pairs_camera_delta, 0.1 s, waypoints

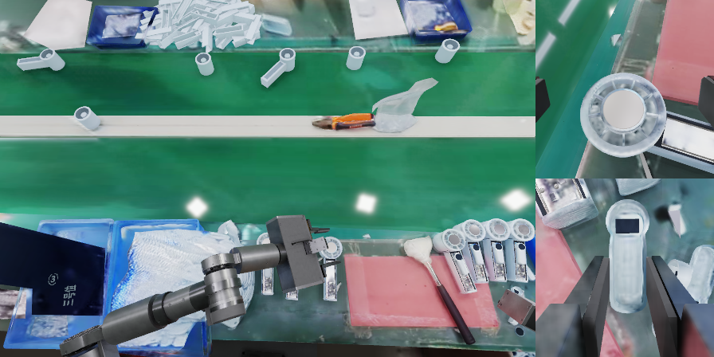R 577 286 654, 24 3 97, 87 43 -23, 17. L 148 163 681, 79 5 61, 24 90 -38, 71. Camera 794, -6 -38 -92

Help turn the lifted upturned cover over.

R: position x=-1 y=-12 z=-23 rotation rx=+1.1 ry=+0.7 rz=+0.5 grip=-7 | L: position x=-4 y=-5 z=-14 rotation rx=+0.6 ry=+0.2 rz=-0.2 grip=-1
